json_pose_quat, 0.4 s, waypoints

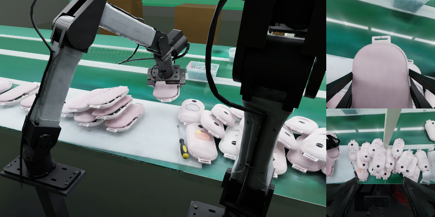R 274 -294 305, 46 1 -89, -1 -100 -2, 98. L 473 53 83, 57 7 -82, 22 -97 7, 93. Camera -333 -197 465, 82 27 -50, 32 -95 1
{"right": {"position": [0.274, -0.294, 0.305], "rotation": [0.009, -0.971, 0.008, -0.238], "gripper": 0.098}, "left": {"position": [0.473, 0.053, 0.083], "rotation": [0.001, -0.946, -0.114, -0.303], "gripper": 0.093}}

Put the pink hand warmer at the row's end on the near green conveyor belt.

{"left": {"position": [0.546, 0.057, 0.093], "rotation": [-0.016, -0.952, -0.036, -0.305], "gripper": 0.053}}
